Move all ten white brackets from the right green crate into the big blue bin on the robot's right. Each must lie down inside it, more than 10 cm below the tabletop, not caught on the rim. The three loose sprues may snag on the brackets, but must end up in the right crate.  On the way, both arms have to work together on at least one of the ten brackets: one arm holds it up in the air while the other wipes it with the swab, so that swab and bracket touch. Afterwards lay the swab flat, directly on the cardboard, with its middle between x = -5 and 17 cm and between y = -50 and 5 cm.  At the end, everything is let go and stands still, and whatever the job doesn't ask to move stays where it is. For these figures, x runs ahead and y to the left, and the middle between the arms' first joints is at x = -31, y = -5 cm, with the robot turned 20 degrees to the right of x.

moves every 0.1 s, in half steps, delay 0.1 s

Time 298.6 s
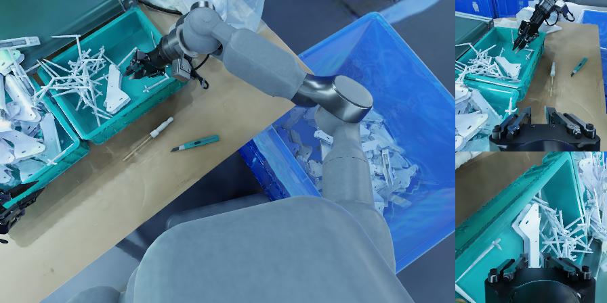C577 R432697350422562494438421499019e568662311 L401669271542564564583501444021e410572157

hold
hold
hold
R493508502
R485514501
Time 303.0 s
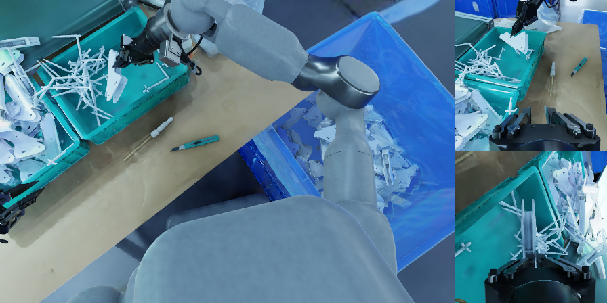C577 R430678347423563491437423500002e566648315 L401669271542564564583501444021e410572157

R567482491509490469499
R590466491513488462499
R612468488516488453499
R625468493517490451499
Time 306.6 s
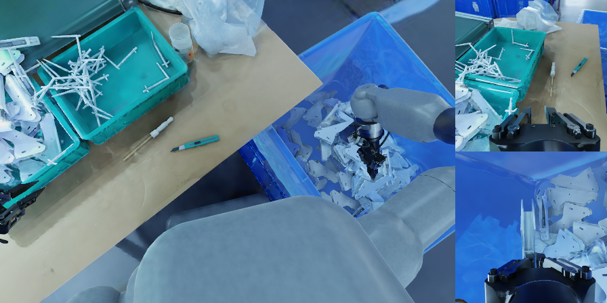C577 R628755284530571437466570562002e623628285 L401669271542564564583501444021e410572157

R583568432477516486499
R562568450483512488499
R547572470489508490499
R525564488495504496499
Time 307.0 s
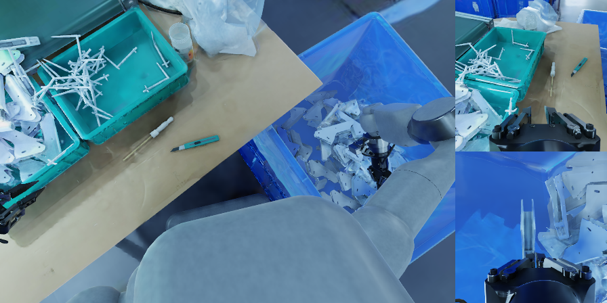C577 R640768272528559425477580555002e616642292 L401669271542564564583501444021e410572157

R520554496
R513536500e469540510
R506526500e473530510
R510510501
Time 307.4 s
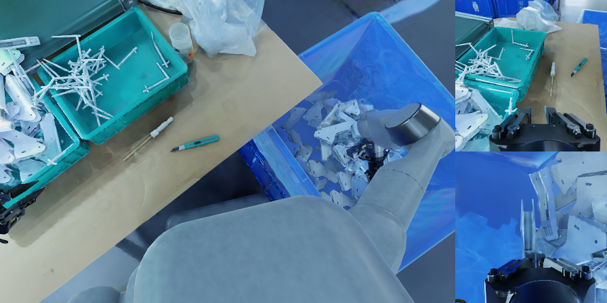C577 R642780270527558423479582554002e608655295 L401669271542564564583501444021e410572157

R507502498
R504500499
R504500499
R504500499
R504500499
R504500499
hold
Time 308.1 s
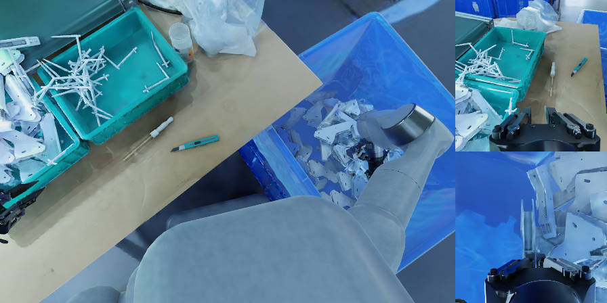C577 R643780270527558423479582554002e607656295 L401669271542564564583501444021e410572157

hold
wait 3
R500500500498500499538
R499500502498500499538
R495504509506500502529
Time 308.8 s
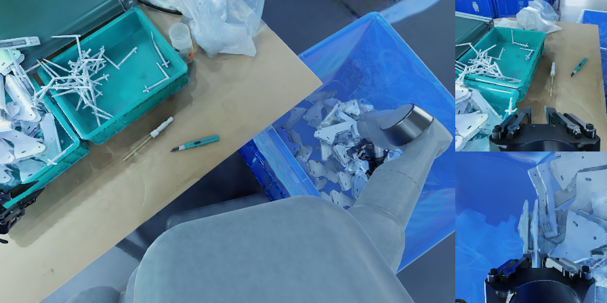C577 R644780270528557423479582553019e607656295 L401669271542564564583501444021e410572157

R492506516513500505511
R487494531526502509500
R482486540536502512500
R474442538533500514500
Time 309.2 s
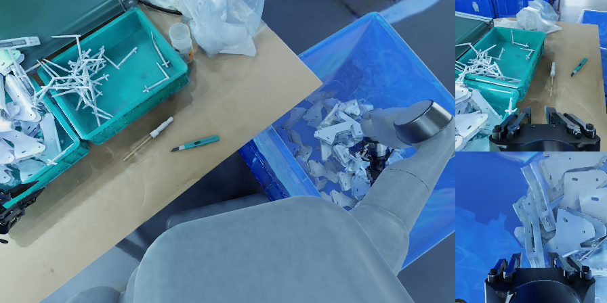C577 R643780276526569432476573565039e613647292 L401669271542564564583501444021e410572157

R466406531527498514500
R454392535516498510500
R447390537506498506500
R449390548505496504500
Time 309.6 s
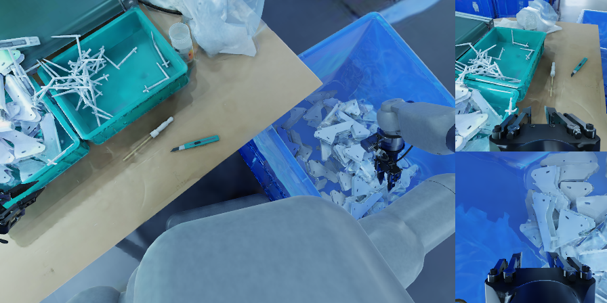C577 R639761282523579443472561574039e628627278 L401669271542564564583501444021e410572157

R457390544504496501500
R456390548502494501500
R456388548503494503500
R459394545504496501500
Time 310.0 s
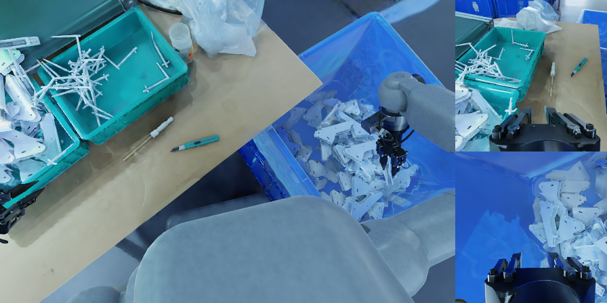C577 R631738291524580445469561573039e633619268 L401669271542564564583501444021e410572157

R471392541503496499500e455384537
R479406535503494499500
R482422528
R481440519e461434520
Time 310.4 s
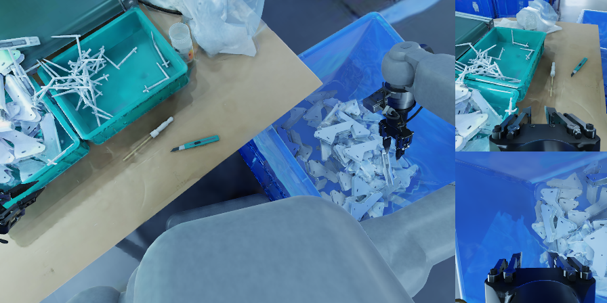C577 R625717299526580446467559573039e626601273 L401669271542564564583501444021e410572157

R487450519501498498500e461442520
R492466510
R492478506
R494490500e479476512
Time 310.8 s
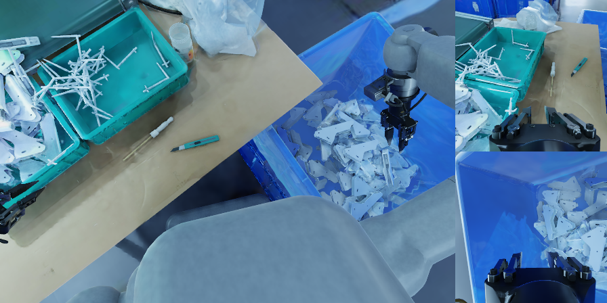C577 R623709302527580447467559573039e621592276 L401669271542564564583501444021e410572157

R496496501e479480512
hold
hold
hold
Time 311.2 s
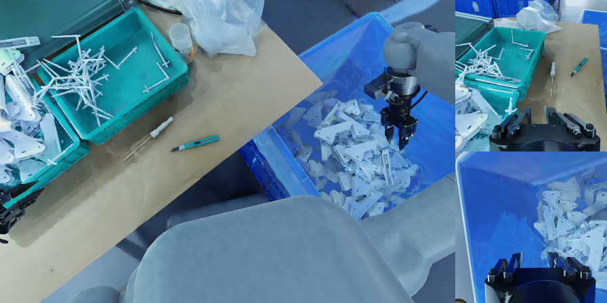C577 R622707302527580447467559573039e618588277 L401669271542564564583501444021e410572157

hold
hold
hold
hold
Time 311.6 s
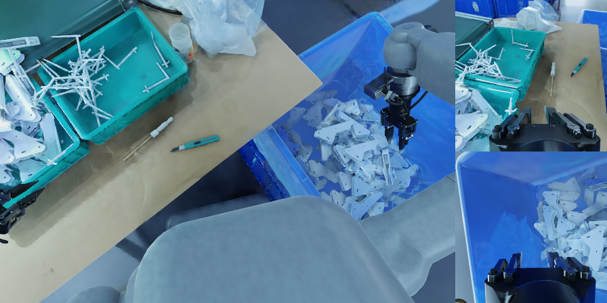C577 R622707302527580447467559573039e618589277 L401669271542564564583501444021e410572157

hold
hold
hold
hold
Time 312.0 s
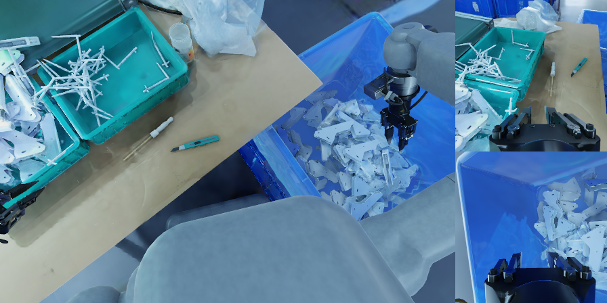C577 R622707302527580447467559573039e618589277 L401669271542564564583501444021e410572157

hold
hold
hold
hold
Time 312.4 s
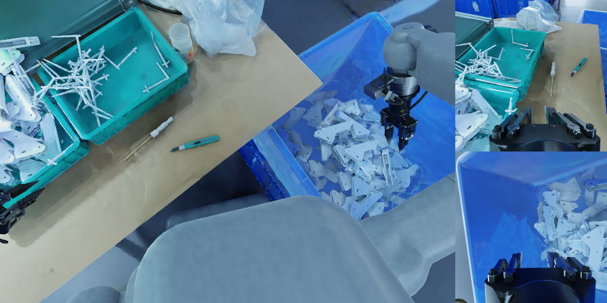C577 R622707302527580447467559573039e618589277 L401669271542564564583501444021e410572157

done
